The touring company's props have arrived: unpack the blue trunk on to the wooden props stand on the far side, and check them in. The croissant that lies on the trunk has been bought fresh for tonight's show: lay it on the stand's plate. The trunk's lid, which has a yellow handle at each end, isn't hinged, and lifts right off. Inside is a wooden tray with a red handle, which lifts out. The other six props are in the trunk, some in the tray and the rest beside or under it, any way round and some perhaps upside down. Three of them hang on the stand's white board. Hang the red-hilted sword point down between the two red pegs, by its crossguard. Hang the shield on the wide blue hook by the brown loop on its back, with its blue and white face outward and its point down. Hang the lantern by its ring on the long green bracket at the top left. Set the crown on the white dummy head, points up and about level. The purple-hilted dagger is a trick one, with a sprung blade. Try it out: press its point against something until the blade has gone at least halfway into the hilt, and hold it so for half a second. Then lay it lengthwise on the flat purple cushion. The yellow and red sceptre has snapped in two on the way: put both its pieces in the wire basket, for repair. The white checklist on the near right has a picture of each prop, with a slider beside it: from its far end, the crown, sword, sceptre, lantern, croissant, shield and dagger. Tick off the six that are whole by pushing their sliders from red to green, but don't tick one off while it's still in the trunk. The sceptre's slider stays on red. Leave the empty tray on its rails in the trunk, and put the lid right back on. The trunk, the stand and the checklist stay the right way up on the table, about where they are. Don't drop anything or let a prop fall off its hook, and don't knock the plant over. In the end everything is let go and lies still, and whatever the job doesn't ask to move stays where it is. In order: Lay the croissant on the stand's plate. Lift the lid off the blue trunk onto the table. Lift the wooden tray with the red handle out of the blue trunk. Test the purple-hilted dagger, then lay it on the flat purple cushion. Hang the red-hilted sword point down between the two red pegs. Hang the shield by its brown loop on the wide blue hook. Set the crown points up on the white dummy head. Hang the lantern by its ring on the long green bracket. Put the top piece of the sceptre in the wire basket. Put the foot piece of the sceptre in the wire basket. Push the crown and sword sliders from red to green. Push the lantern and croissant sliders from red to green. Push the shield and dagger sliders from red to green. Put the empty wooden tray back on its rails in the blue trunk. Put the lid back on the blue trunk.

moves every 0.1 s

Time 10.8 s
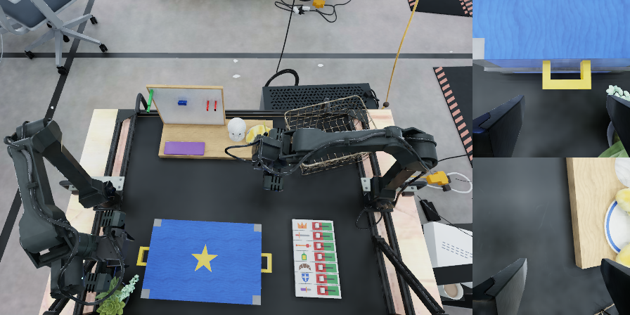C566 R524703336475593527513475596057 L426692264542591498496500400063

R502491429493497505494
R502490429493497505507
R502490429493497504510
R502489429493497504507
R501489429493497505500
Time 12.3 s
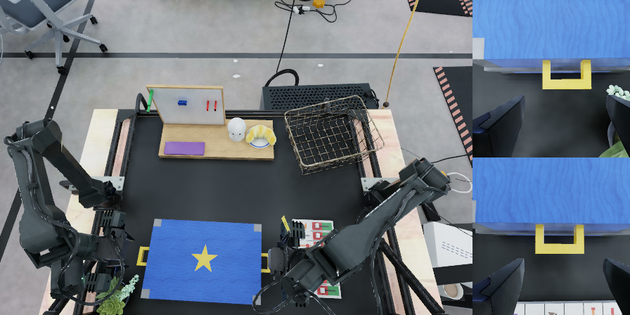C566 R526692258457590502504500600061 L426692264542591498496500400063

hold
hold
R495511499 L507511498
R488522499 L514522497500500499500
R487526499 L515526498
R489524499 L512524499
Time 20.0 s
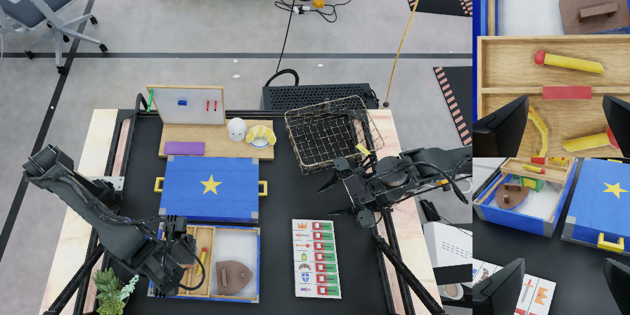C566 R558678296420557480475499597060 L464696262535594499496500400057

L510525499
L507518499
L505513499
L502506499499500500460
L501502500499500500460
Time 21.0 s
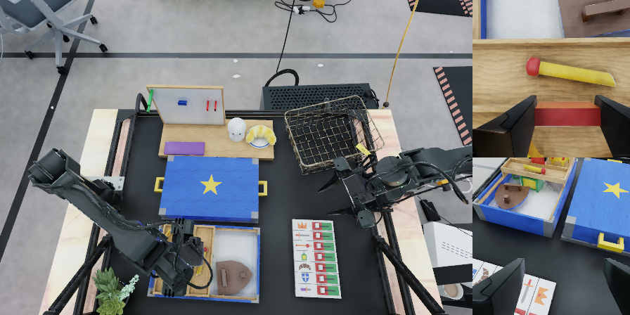C566 R558678296420557480475499597060 L468705262534594499496500400044

L500491500
L500485500
L500480500
L500478500
L500478500
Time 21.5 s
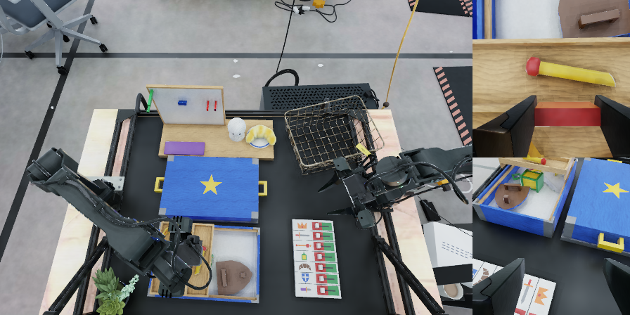C566 R558678296420557480475499597060 L467697262534594499496501400044

L500486500
L500495500
hold
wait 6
L509499515
L518500529
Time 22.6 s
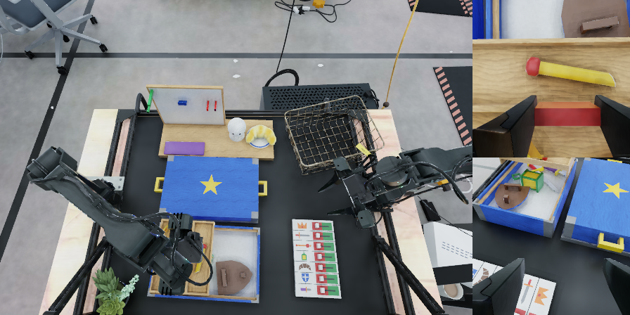C566 R558678296420557480475499597060 L469695265534594499496500400044

L526500541
L527500544
L528499546500500499490
L529499546
L528500546
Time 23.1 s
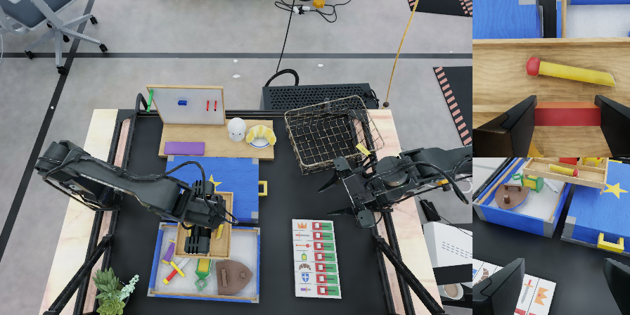C566 R558678296420556480475499597060 L483694288535594499496500400044

L529500546
L529499546501499500490
L528499546
L527499545
L527500544
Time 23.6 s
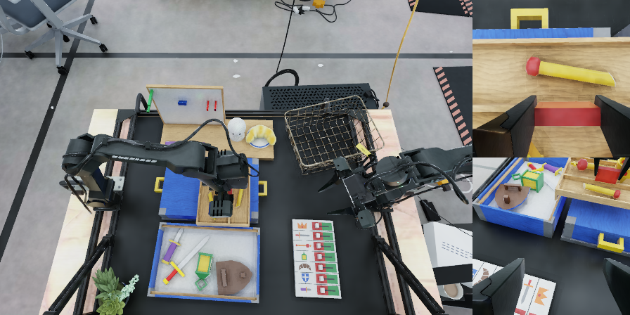C566 R558678296420556480475499597060 L497694311535594499497500400044

L521503533
L515506524500500499490
L508512511
L504515505
L501515500
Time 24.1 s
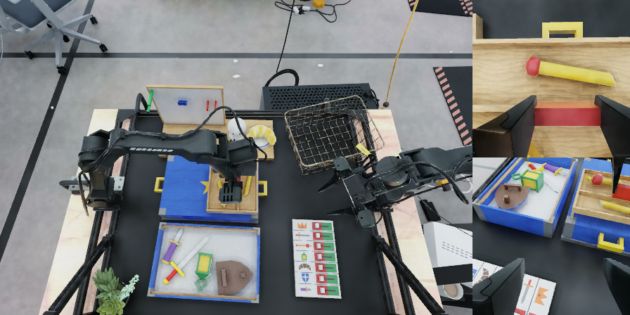C566 R558678296420556480475499597060 L502699320536593499497500400044

L500512500
L500506500
L500503500
hold
hold
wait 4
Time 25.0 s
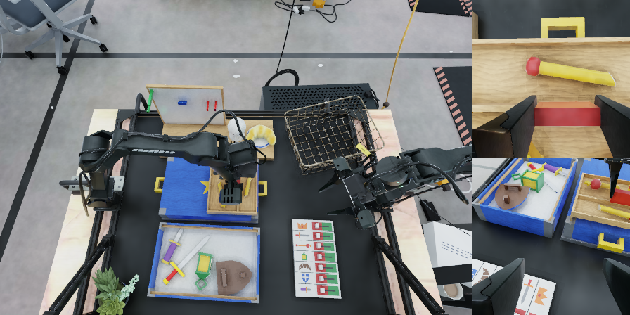C566 R558678296420556480475499597060 L502701319535594499497500400044

L500500500500500500515
L500499500500500500515
L497491500500500500513
L493482499
L489476498500502500500
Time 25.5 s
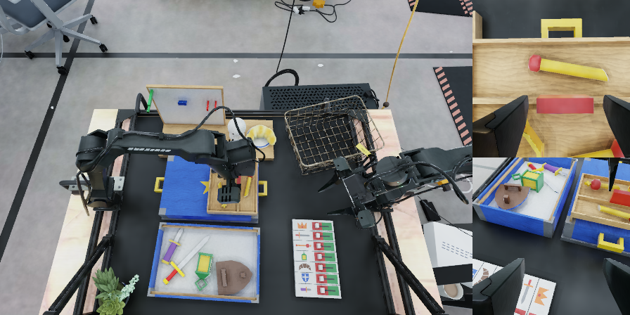C566 R558678296420556480475499597060 L500697319536593499497500400057

L487475497501503501500
L483484491502511502477
L480493484504518502477
L472503475506529504486
L466506468508536505500
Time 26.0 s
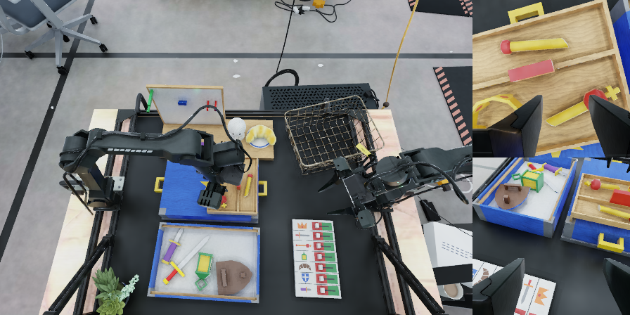C566 R558678296420556480475499597060 L490692311531595494466505406035

L462509464508541505500
L461510464508542505500
L460513463509542506500
L460515463509543506500
L460517464509543505500
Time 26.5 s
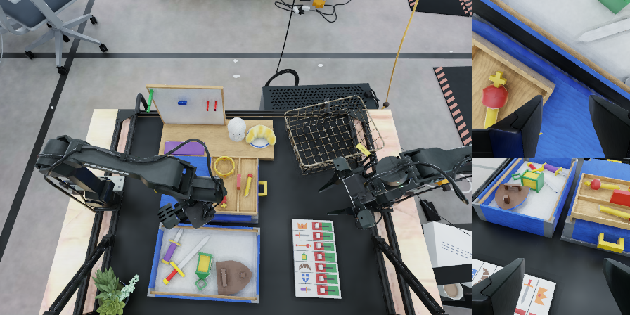C566 R558678296420556480475499597060 L471697292515598490411509455035

L460520465509542505500
L462521465509541505500
L463523466508540505500
L469520472507535504500
L474516476506529503500
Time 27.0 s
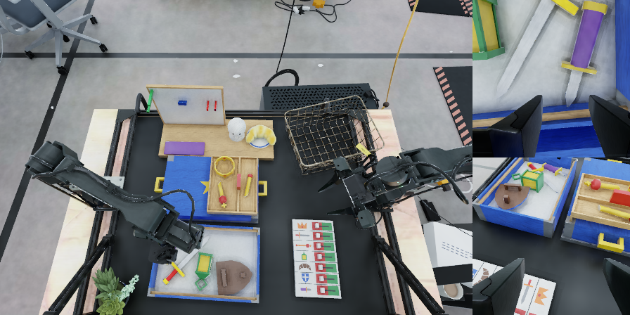C566 R558678296420556480475499597060 L454706277503600495402504518035

L481511482504521503500
L485509487503515502500
L493505494502507501500
L497503499
hold
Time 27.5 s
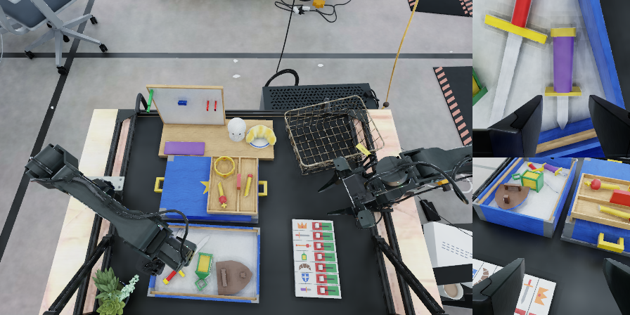C566 R558678296420556480475499597060 L448710272500600500408500539035

hold
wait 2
L500513499
L499526498
L500528498
L500524499
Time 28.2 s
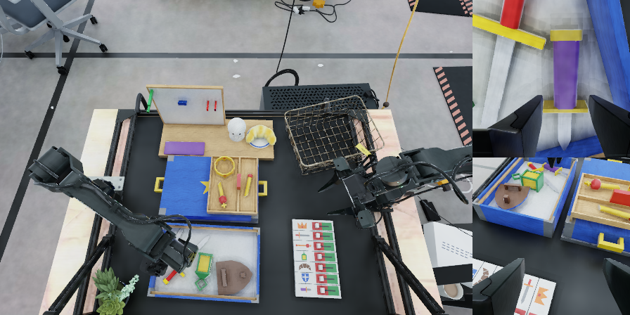C566 R558678296420557480475499597060 L448718271500600500408500539035

L501518500
L501514500
L501506499500499500465
L500502500500499500465
L500500500500500500478
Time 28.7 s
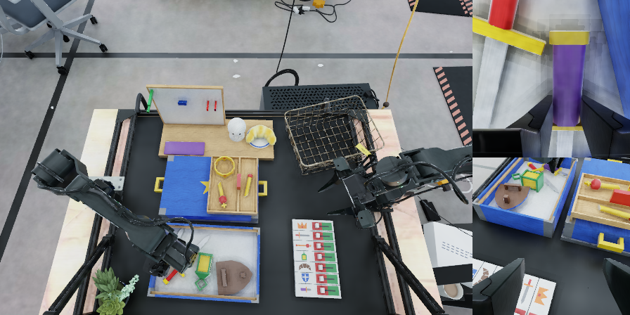C566 R558678296420557480475499597060 L448723271500600500408500538020

L499500500500500500481
L500500500500500500481
L500500501500500500481
L497498496
L495496492
L496486493
L499477498
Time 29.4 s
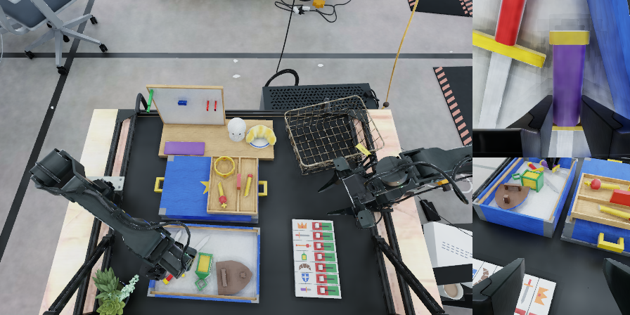C566 R558678296420557480475499597060 L447721269500600500408500538020

L501471500
L500471500
L500483500
L500494500
hold
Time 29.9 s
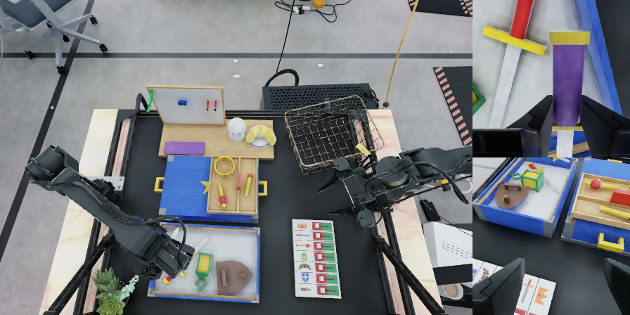C566 R558678296420557480475499597060 L447711269500600500408500538020

hold
L503499502499488502490
L506498504498476503490
L509497505498465505490
L509496504497460506490
L510497505496458507490
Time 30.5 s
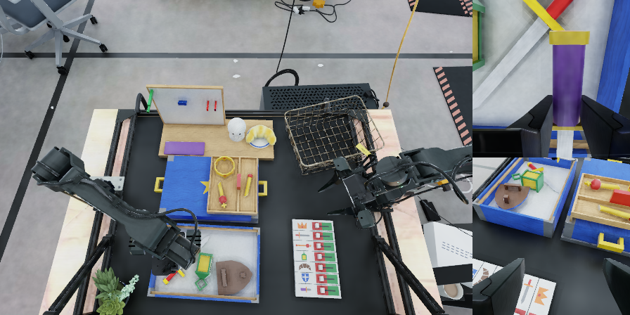C566 R558678296420557480475499597060 L450710271494600495401493489020

L510497505496457507490
L510497504497457507490
L510496504497457506490
L510497505496457506490
L511498505496457506490
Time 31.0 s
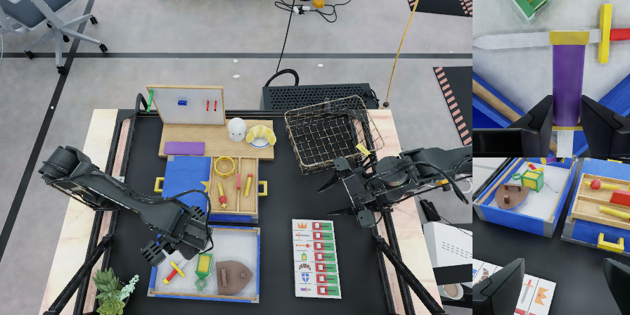C566 R558678296420556480475499597060 L455708274491598484436482425020

L511500504496459506490
L510501504497460506490
L508504504497466505490
L506508503497473505490
L505514502498483503490
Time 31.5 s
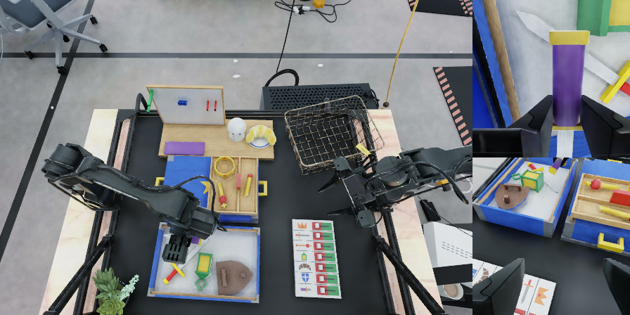C566 R558678296420556480475499597060 L459710276494597475487475404020

L503517501499490502490
L493518501500495501490
L484516501
L481510500
L482504501
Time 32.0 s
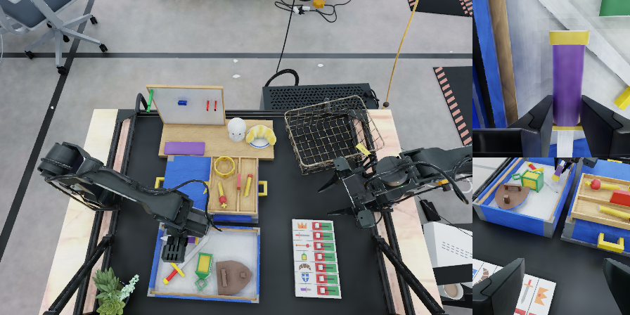C566 R558678296420556480475499597060 L454718276495596474497474404020

L483500501
L482500501
L483500501
L484500501
L490501501
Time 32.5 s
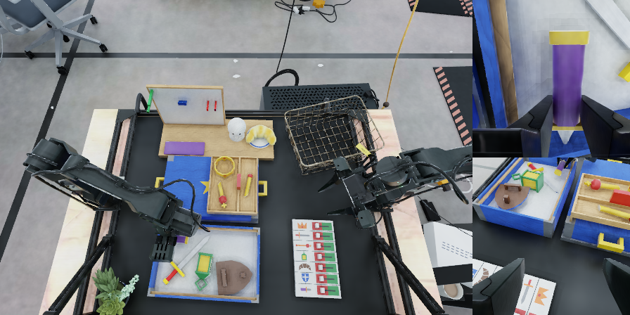C566 R558678296420556480475499597060 L447718276495597474496474403020

L496501500
hold
hold
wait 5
L511500499
L522500499
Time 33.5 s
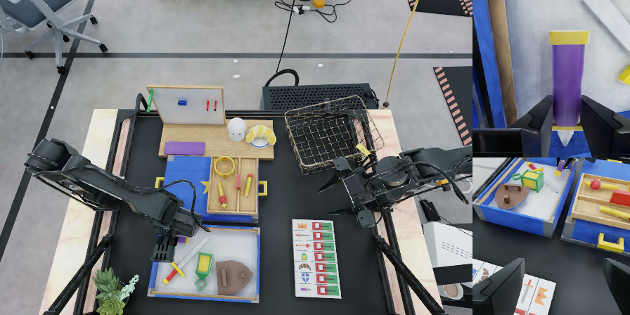C566 R558678296420556480475499597060 L449718276495597474497474403020

L527498499
L526497498
L522492498
L518488499
L509475503499496498490
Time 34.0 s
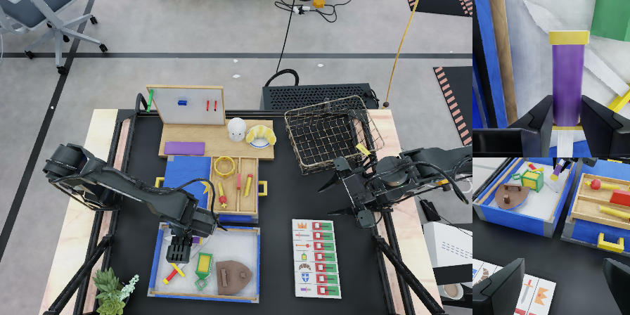C566 R558678296420556480475499597060 L459714276495596474497474403020

L500466506499491497490
L490451511498485496490
L484442514498481495490
L479441518497478495490
L476446520497477495490
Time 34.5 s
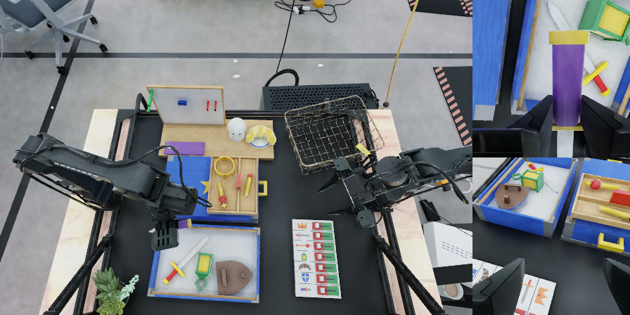C566 R558678296420556480475499597060 L452689282510595472523470407020

L480458527497471497490
L485467533497465499490
L493479540498459501490
L498486543498455501490
L502494545498454502490
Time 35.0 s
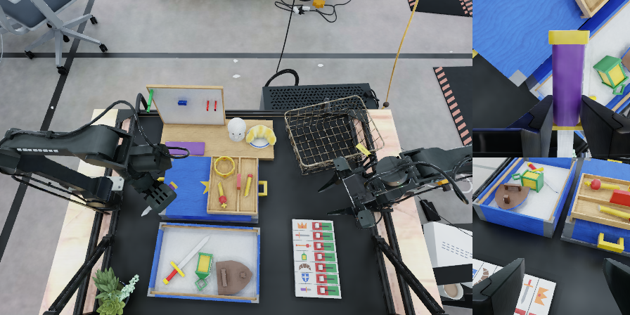C566 R558678296420556480475499597060 L447676300526595481576468443020

L503497546498454503490
L500499547497454503490
L498499547497453501490
L493500546497453500490
L491500544497453500490
